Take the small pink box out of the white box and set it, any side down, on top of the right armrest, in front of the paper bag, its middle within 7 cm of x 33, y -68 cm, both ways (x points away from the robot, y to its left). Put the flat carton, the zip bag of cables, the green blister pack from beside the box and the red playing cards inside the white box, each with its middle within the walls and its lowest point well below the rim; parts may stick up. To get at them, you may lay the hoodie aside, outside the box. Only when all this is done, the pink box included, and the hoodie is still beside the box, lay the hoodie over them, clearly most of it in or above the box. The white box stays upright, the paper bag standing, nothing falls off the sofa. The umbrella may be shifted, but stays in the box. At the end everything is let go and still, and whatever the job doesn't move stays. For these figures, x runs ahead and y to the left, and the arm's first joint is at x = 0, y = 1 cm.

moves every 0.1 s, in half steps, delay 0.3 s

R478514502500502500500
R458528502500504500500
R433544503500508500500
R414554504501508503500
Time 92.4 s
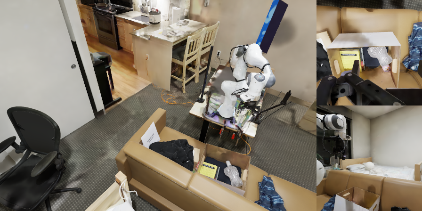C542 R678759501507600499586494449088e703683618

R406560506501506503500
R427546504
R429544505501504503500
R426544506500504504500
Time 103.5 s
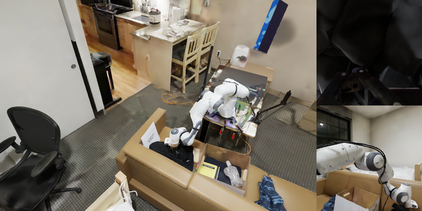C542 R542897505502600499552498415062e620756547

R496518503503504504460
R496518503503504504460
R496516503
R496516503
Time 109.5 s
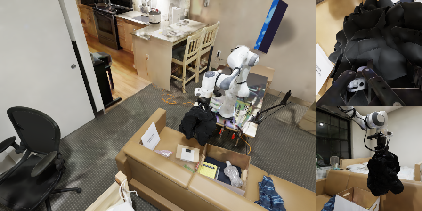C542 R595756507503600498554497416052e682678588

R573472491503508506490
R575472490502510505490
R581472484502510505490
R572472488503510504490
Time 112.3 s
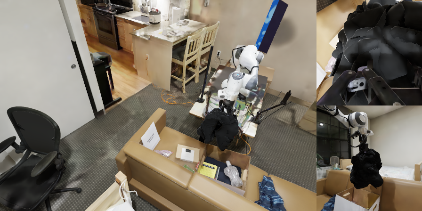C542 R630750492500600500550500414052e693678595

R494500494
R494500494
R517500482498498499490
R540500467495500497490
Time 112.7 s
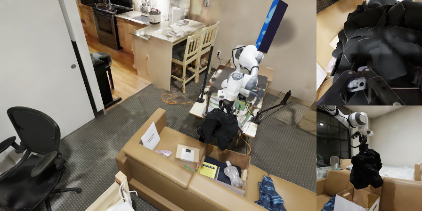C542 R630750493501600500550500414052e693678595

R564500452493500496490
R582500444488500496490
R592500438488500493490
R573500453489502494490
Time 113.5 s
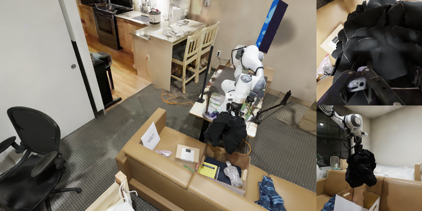C542 R643751484501600498552498415052e693678594

R574502460489502492490
R577502457489504492490
R585502450488504493490
R573502457489504494490
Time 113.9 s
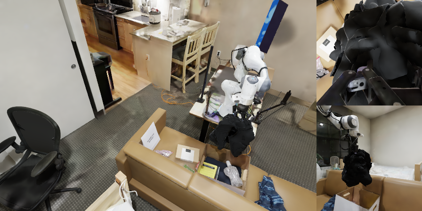C542 R653751478502600494552494415052e694678594

R574504455490502493490
R577504453489502492490
R583504447487502491490
R569502455490502490490
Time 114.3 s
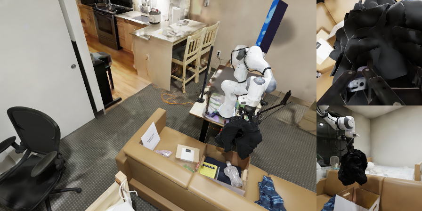C542 R664751472503600491552490415052e695678594

R572502454491504491490
R576500450490504490490
R586498441490504490490
R572496450490502490490
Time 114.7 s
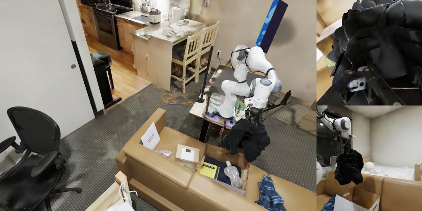C542 R674752467505599487552486416052e695678593

R574494446490502490490
R576494443490502490490
R585494439490502490490
R571494447491502491490
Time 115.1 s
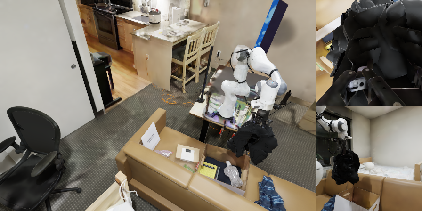C542 R685752461506598484552483416052e695678591

R574494446492502489490
R576494443490502488490
R585494439490502490490
R570494449491502491490
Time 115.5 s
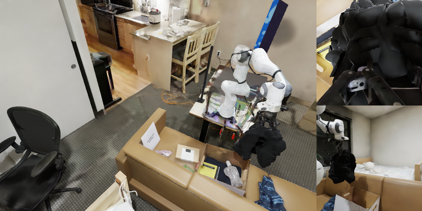C542 R695753455507598480552479417052e695678588

R573494448491502491490
R573496444491504491490
R579496438489504492490
R562496447492502494490
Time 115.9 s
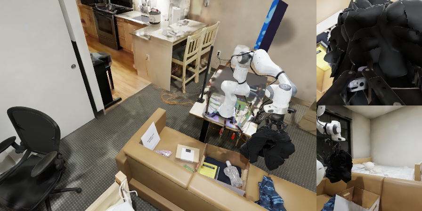C542 R706753450510597477551475418052e695679584

R565500446492502494490
R568502441490502493490
R578504435488502493490
R563502445490502493490
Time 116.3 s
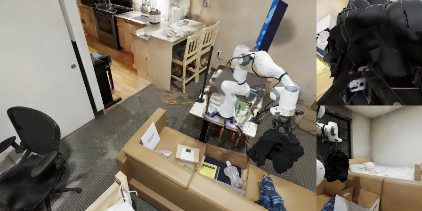C542 R717754444513596473550471419052e694679580

R566508444490502493490
R567510443489502492490
R575514436487502491490
R562510447490502493490
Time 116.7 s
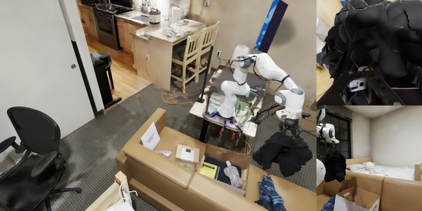C542 R727755438514594469550467420052e693680574

R562518447490502493490
R564522444490502493490
R570530440490502493490
R559524450493502492490
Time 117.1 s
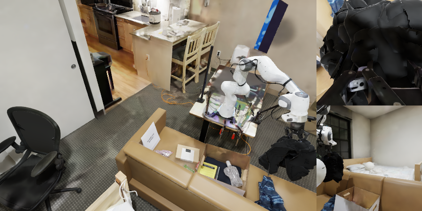C542 R736759432516592465549462422052e693682567

R556534450495502493490
R552542449497502494490
R554550445497502494490
R543540453497502494490
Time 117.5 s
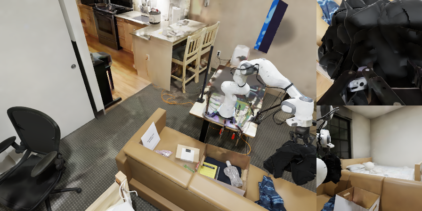C542 R745765426517591463549459423052e692685560

R533550454497502494490
R524558459496502495490
R523568460496502495490
R518552466
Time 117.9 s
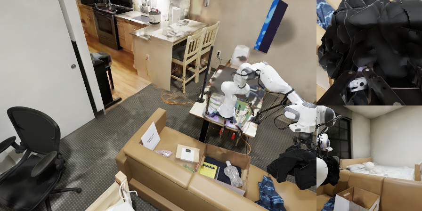C542 R752773422518591463549459423052e693690551

R516558470
R513562471497504496490
R512570470497504496490
R510554473497504496490
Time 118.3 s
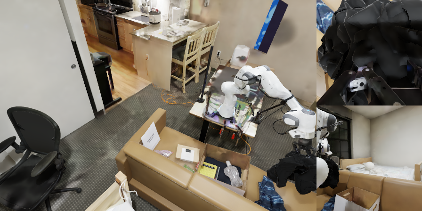C542 R755785419518591463549459423052e693694545

R510560473496502495490
R510564473496502495490
R510572473495502497490
R508556477496504495490
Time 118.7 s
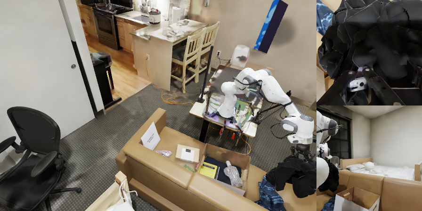C542 R756796417518591463549460423052e694699539

R508562477496504495490
R508564477496504495490
R506574476496502495490
R505558478496502495490
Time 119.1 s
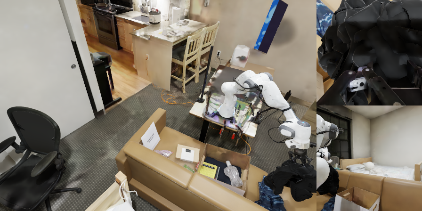C542 R757808416518591463549459423052e696704534

R505562478496502495490
R505566478495504497490
R505574478495504497490
R506558480496504495490
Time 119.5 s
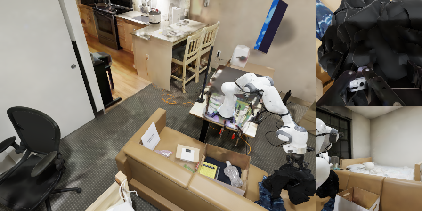C542 R757818415518591463549459423052e697709530

R505562482496502495490
R501566480496502495490
R500576479496504495490
R500560482497504496490
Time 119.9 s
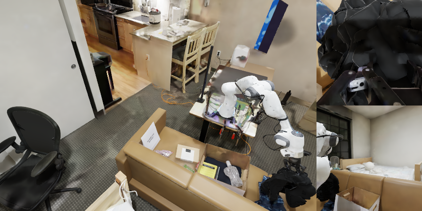C542 R758832414518591463549459423052e700716526

R503566481497504496490
R503568481496504495490
R502576479495504497490
R501562480496502495490
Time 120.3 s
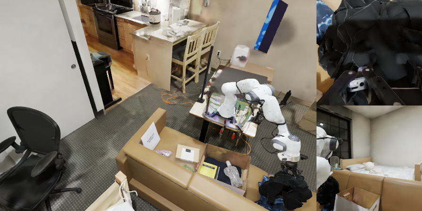C542 R757843414518591463549460423052e701723522

R500568482496502495490
R500572482496502495490
R499582481495502497490
R499568481495502497490
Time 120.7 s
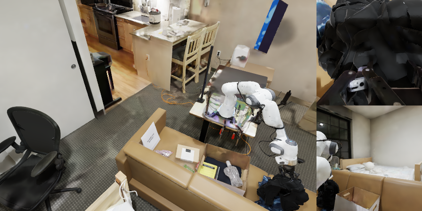C542 R758855413518591463549460423052e704731519

R500574482496502495490
R500578482496504495490
R497588485
R496582491
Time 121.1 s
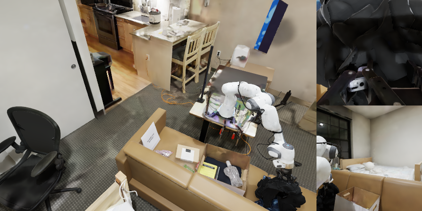C542 R757866413518591463549459423052e705739517

R496584495
R495578497
R493572496
R492564498
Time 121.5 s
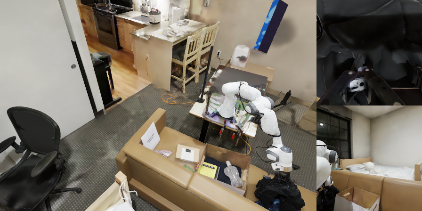C542 R758874411518590461549457424052e706748515

R492558498
R491550500
R491546500
R491542500
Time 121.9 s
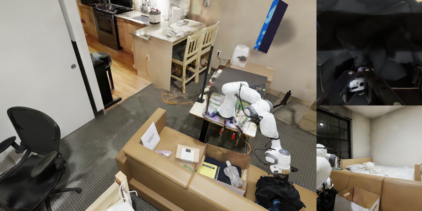C542 R758882410518590461548457424052e707755515

R491542500
R490542502
R490536502
R490532502
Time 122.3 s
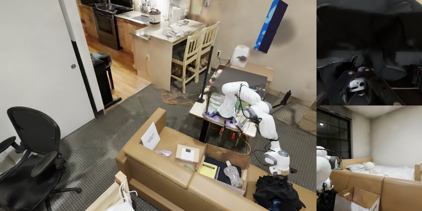C542 R758886410518590461548457424052e708759515

R487526502
R487526502
R486526504
R486526504
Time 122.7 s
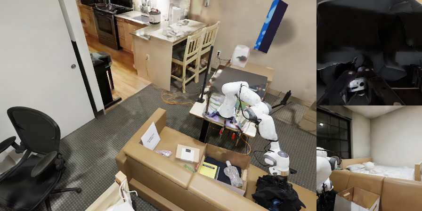C542 R759887410518590461548457424052e708762515

R488524505
R488522505
R490520506
R490518506
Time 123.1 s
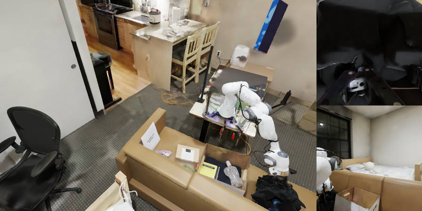C542 R758888409518590460547457423052e708762515

R489518508
R491518509
R491518509503500499536
R491518509503500499536
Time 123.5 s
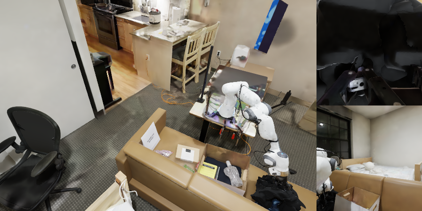C542 R758888409519590460547456423052e708763515

R491518509503500499536
R491518509503500499529
R492516511504500500519
R496512512503500499509
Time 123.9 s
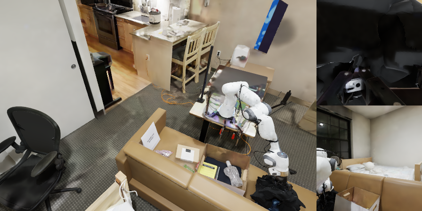C542 R758888409519590460547456424065e708763515

R498506508
R501500507
R503500506
R506498506
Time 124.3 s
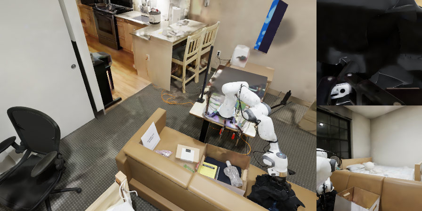C542 R757891409518590461547457423089e707764515

R506498506
R504496505
R504496505
R505496503
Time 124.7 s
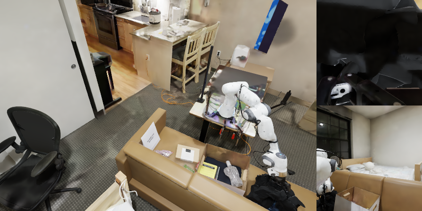C542 R756891409518590461547457423089e707765515

R504494502
R502494501
R501494498
R499492497
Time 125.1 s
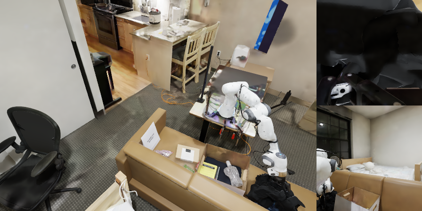C542 R757891410519590461547457423089e707765515

R499492497
R497492496
R497492496
R497494496
